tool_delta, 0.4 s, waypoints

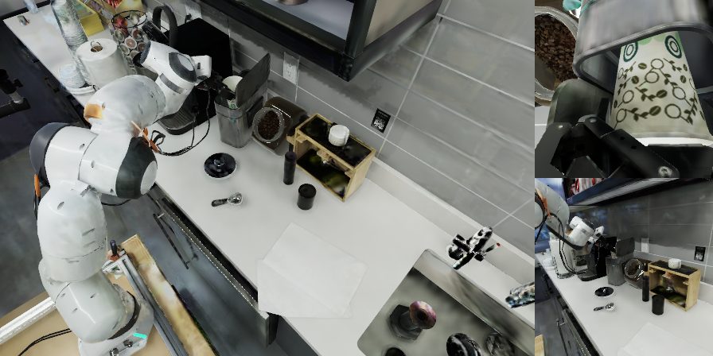R -125 719 911, 65 67 35, -49 2 87, 83. Camera 956, 0 81 58, 100 0 0

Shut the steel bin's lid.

R499504495498499501505
